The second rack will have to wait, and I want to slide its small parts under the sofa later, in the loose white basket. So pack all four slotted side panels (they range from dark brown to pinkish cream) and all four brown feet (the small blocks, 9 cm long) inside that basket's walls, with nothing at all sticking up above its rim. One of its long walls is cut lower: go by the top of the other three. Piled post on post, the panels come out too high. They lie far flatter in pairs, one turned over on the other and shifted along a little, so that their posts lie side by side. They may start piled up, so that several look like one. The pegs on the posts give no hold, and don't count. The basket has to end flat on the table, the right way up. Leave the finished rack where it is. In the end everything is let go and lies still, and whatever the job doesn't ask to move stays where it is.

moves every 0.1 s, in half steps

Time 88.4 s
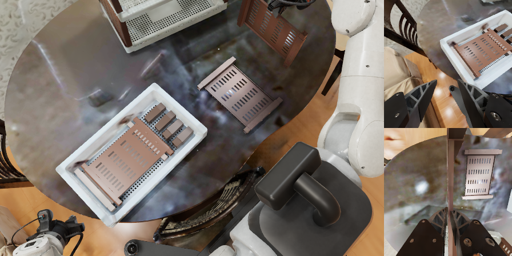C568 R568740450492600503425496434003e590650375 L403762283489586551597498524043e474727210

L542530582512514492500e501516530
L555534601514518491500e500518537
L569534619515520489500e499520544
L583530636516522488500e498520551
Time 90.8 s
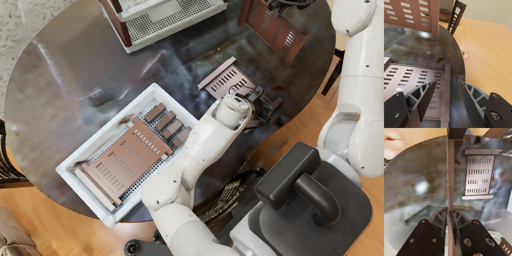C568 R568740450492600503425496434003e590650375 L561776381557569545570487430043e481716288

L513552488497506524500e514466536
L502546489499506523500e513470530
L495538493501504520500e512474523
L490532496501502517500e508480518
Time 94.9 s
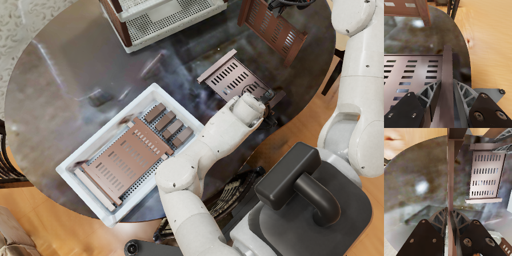C568 R568740450492600503425496434003e590650375 L563783382545579542568500427022e487710296

L503466500
L503466500
L503466500
L503466500
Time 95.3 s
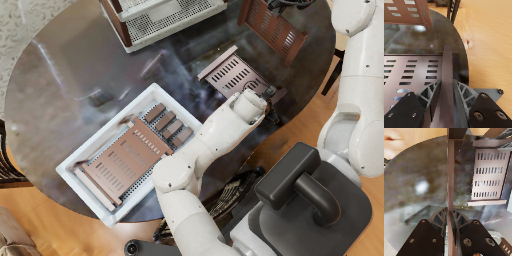C568 R568740450492600503425496434003e590650375 L563777382545579542568500427022e486709296

L503478500
L503490500
L503496497
L504496498
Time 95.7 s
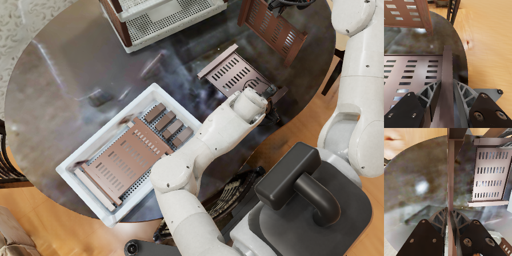C568 R568740450492600503425496434003e590650375 L563775382545579542568500427022e485708296

hold
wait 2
L497498503502498501490e497500500
L484496510504494498490e488496495
L466492518507486495490e475494492
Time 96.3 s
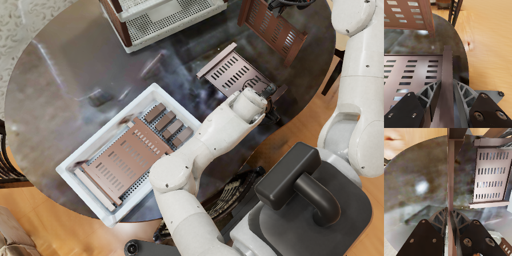C568 R568740450492600503425496434003e590650375 L562774383545577545571500429022e483708296

L439492527511478494490e462490486
L423488531512470492490e452484482
L400486532512462492490e446480477
L379484530511454491490e441476473
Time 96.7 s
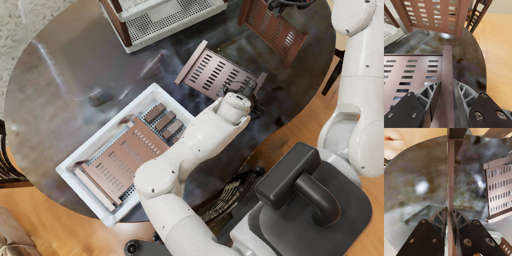C568 R568740450492600503425496434003e590650375 L545771390536570561586500449022e474704292

L354486521509446492490e437472466
L333488509505440494490e435468462
L319492491502434494490e436466458
L307496469500428494490e440464453
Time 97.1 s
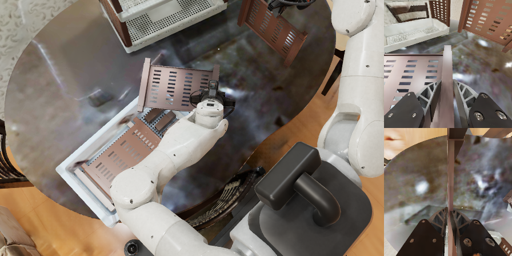C568 R568740450492600503425496434003e590650375 L510769391508566574600495493022e462698284

L305504444493426496490e444464451
L313510422489428498490e450464451
L330512405487430499490e457466452
L352514392486434498490e463470454
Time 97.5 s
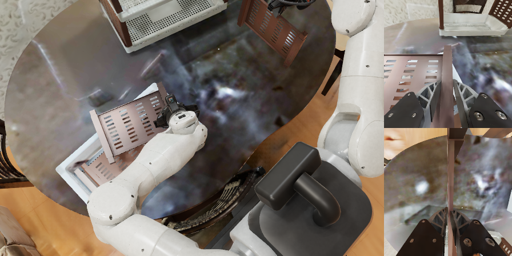C568 R568740450492600503425496434003e590650375 L473771374472573563589495545022e452692275

L380512391484442497490e470472458
L408510401484452500490e476478466
L437506424487466499490e484484476
L467504453493480499490e490490484
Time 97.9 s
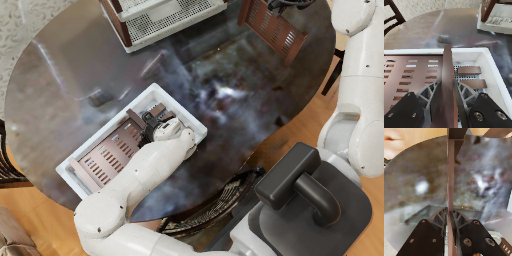C568 R568740450492600503425496434003e590650375 L457773356457578544571500570022e448688269

L483500480497492500490e495496490
L497502495
hold
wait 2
L500512503
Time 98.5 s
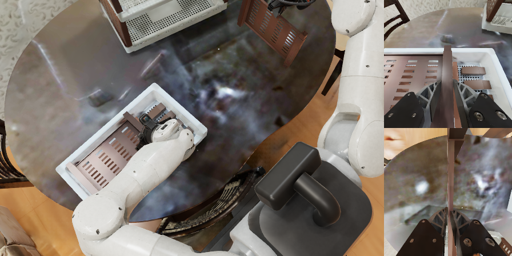C568 R568740450492600503425496434003e590650375 L456773355456579543570500572022e448688268

L500522506
L500530506
L499532504
L497532503
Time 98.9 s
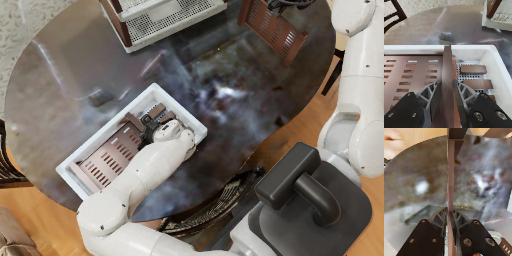C568 R568740450492600503425496434003e590650375 L456778356456579543570500571022e449690270

L496530502
L496530499
L496530499
L495532496
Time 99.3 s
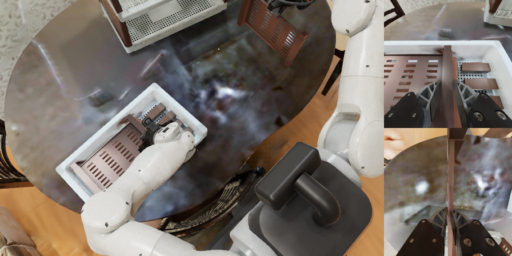C568 R568740450492600503425496434003e590650375 L456783357456579543570500571022e450693271

L495532496
L495532496
L496530499
L496522499
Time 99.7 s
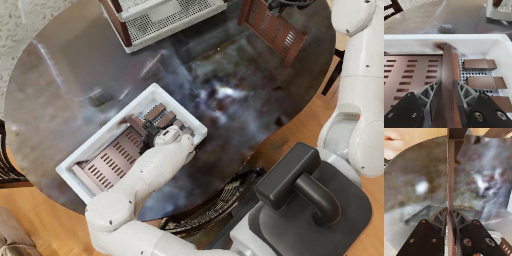C568 R568740450492600503425496434003e590650375 L456788356456579543570500571022e451695271

L495516496
L494514498
L494512498500498500514
L496506499500498500511
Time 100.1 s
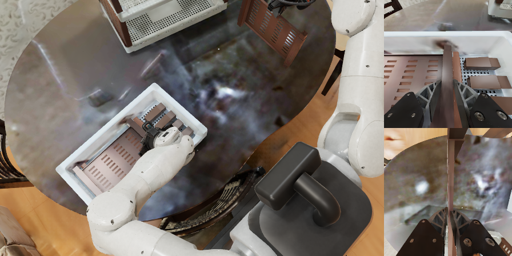C568 R568740450492600503425496434003e590650375 L456790356456579543570500572027e452696271

L498504499500500500509
L498502499
L497492497
L497480497
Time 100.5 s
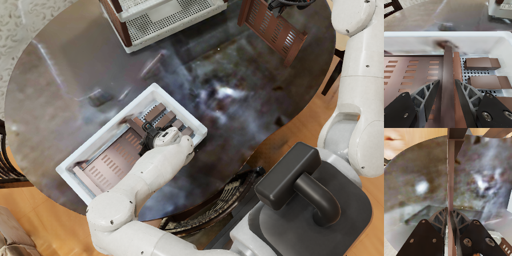C568 R568740450492600503425496434003e590650375 L455789356456579543570500572032e452696271

L499470502
L500468503
L500474500502500501511
L500480500502500501511
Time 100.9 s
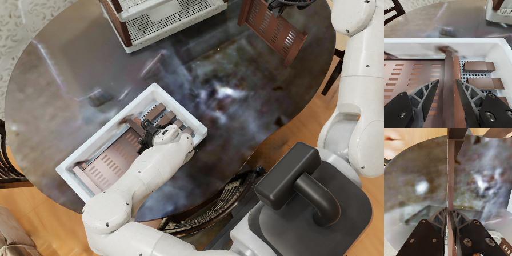C568 R568740450492600503425496434003e590650375 L455784356456579543570500572039e450693270

L502484501500500500507
L500482503
L500488503
L500494500
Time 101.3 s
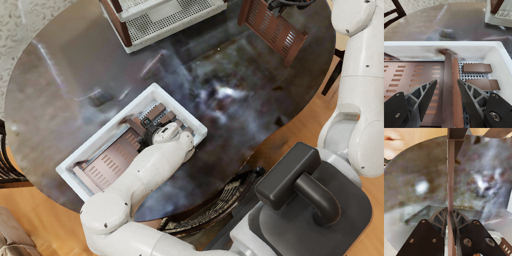C568 R568740450492600503425496434003e590650375 L455782356456579543569500572043e450692270

hold
hold
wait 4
L482498490500496500500e495496490
L439488463500482503500e484488470
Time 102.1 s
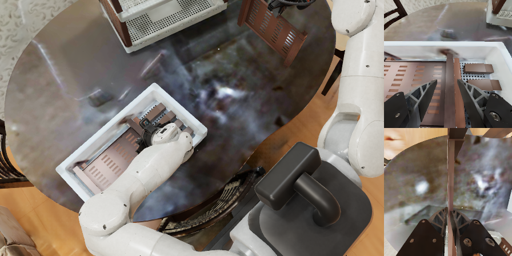C568 R568740450492600503425496434003e590650375 L452781354454579541567500574043e449691267

L384474423498466506500e471476442
L343460382498450506500e463464415
L326448346499438507500e463456391
L334440319500432506500e470454376
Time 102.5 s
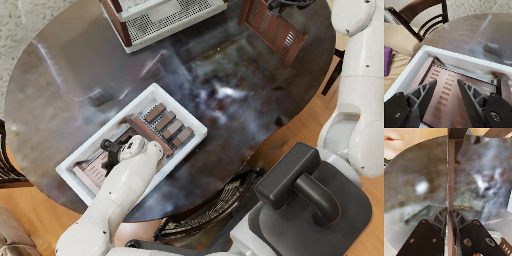C568 R568740450492600503425496434003e590650375 L422773328440577520535504593043e443684250

L357438301503430503500e484454366
L388440299504430501500e498460365
L425448312504436498500e511470377
L455460341505444497500e518478394
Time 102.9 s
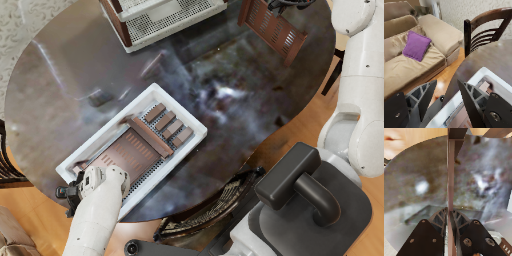C568 R568740450492600503425496434003e590650375 L401762288438578491488502599043e442677226

L476470378505458497500e520486419
L491484428505474497500e514492451
L497494473503490500500e506496481
hold
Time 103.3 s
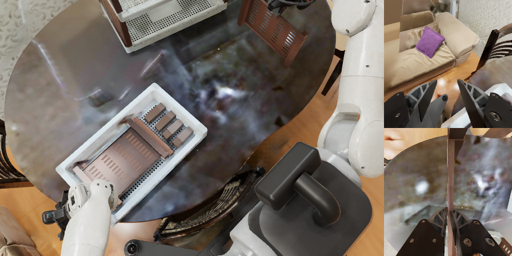C568 R568740450492600503425496434003e589650375 L399759275441579483473500596043e444676216

hold
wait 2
R487498499501496498497e493496499
R448492499507486495497e474490499
R389482496514470491497e446482495
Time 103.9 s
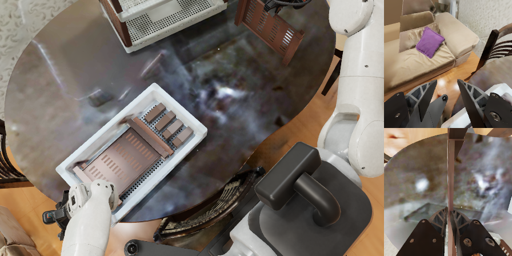C568 R561739450495600506429501429003e586648375 L399759275441579483473500596043e444676216

R326474484517456486497e419476490
R281472463523444483497e394474482
R244480428527434481497e379474469
R220490386531424482497e367478455
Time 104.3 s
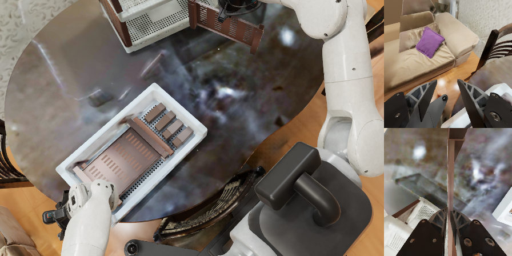C568 R517733442500597524463522410003e567644371 L399759275440579483473500596043e444676216

R209502334530418484497e361484440
R325508382518450489497e414494459
R335516354518448492497e416500450
R309524302525434493497e403504432
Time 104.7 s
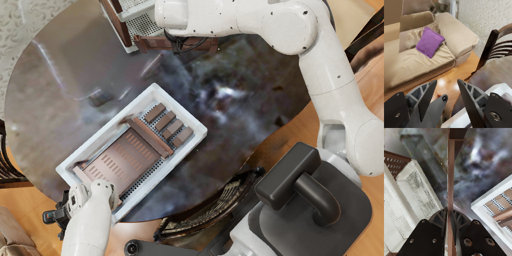C568 R476734414493592540504540408003e548642361 L399759275440579483473500596043e444676216

R345522322512446495497e422504443
R381530320514448496497e432508441
R376532280518440500497e427512428
R407532308507454498497e444510443
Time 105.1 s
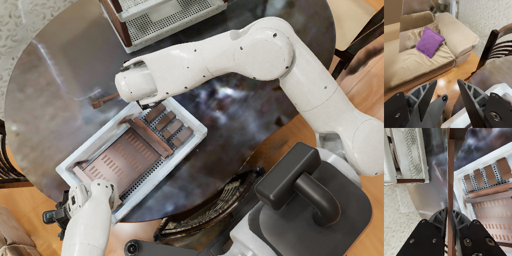C568 R448739374478588543538548421003e532644348 L399759275440579483473500596043e444676216

R440532331508460499497e454514446
R442524323510456504497e456514443
R450532295504454501497e456514438
R479522378506472500497e473512461
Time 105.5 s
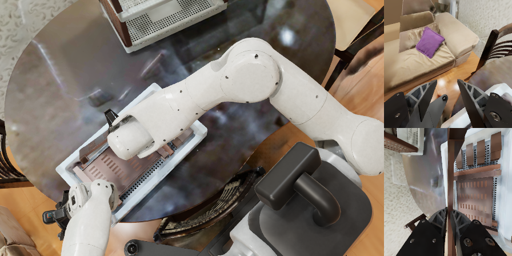C568 R438743342465585540556553436003e525646338 L399759275440579483473500596043e444676216

R494510449501488498497e489506482
R501504490
hold
hold
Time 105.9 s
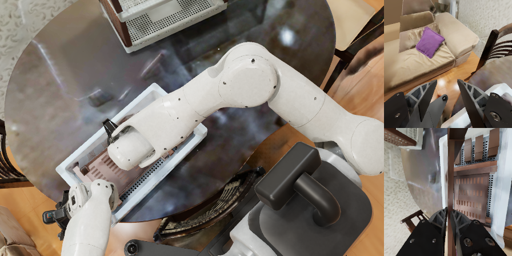C568 R438744338464585539558553438003e524647337 L399759275440579483473500596043e444676216

hold
R499508502
R499518502
R500528500
R501530498
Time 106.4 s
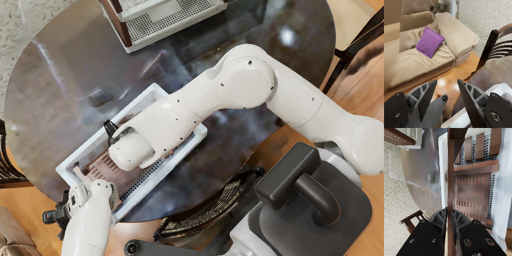C568 R438748338464585539558553439003e523649336 L399759275440579483473500596043e444676216

R501528498e491508486
R501528498e490506484
R498524499
R498524499
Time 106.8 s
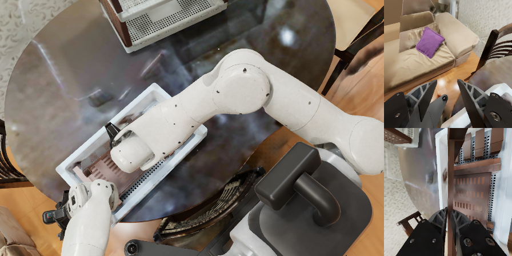C568 R438753339464585539558553439003e521651335 L399759275440579483473500596043e444676216

R501528498
R501528498
R503522497
R501518496
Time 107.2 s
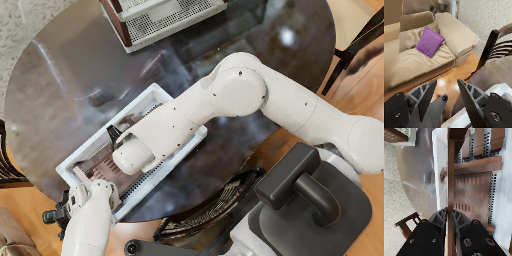C568 R438757338464585539558553439003e520653335 L399759275440579483473500596043e444676216

R507516492
R515516486499500502497
R519518482
R520516483496498502497
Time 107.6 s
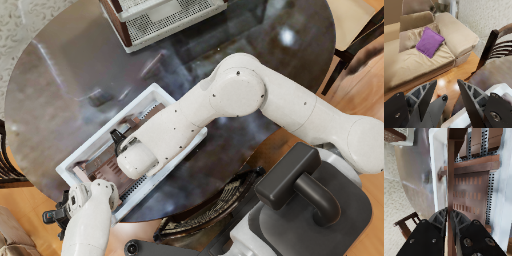C568 R440759336462584539558554439003e520654335 L399759275440579483473500596043e444676216

R521520482
R524522481496498499497
R527528478
R529532475494498498497
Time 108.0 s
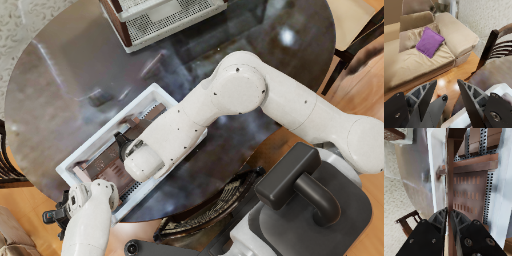C568 R442761335459583539557556440004e521655337 L399759275440579483473500596043e444676216

R531536474493498496497
R531536477493498496496
R528536480494500498495e503522518
R530536481494500498494e501526520
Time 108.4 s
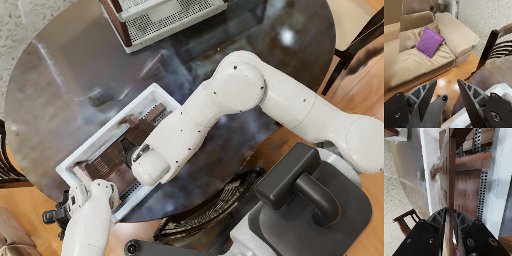C568 R445765331458583537557556440007e521657339 L399759275440579483473500596043e444676216

R530538481494498495493
R527538484495498496492
R525538487497498497491
R526538488495500496490
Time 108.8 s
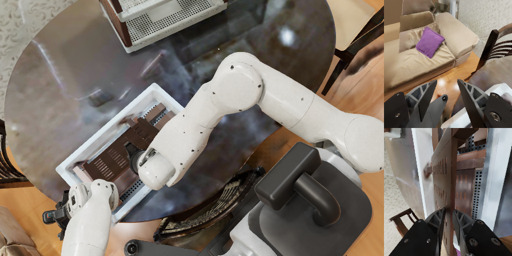C568 R447769329457583535558555440010e521659340 L399759275440579483473500596043e444676216

R524538491497500495490
R522540493e501532514
R521540494498498496490e502534515
R521540491
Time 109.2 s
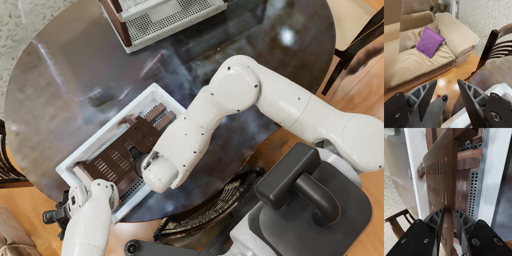C568 R449775328457584534559555441014e521665342 L399759275440579483473500596043e444676216

R519538493497500497486
R518538495497500497486
R517538496498498496485
R515538498
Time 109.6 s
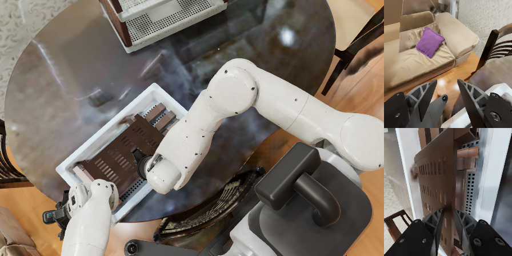C568 R451781328456584533560554441016e520669342 L399759275440579483473500596043e444676216

R515538495e504536511
R517536493e507536514
R515528495
R511516496497500497514
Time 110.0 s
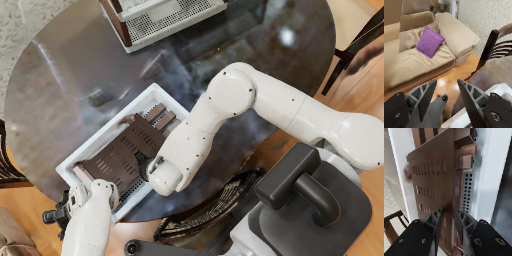C568 R452785327456584533560554441018e521673343 L399759275440579483473500596043e444676216

R506508500497500497513
R506492500498500499524
R504476501500500500515
R504482501500500500508
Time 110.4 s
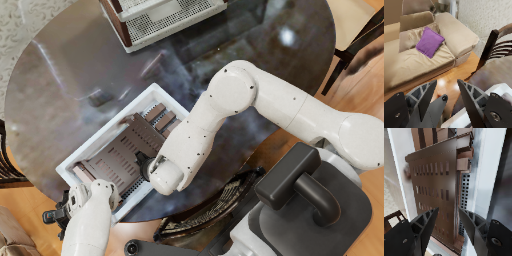C568 R453783327457584532561553441042e521671344 L399759275440579483473500596043e444676216

R502484501
R504482498
R504476498
R506476500
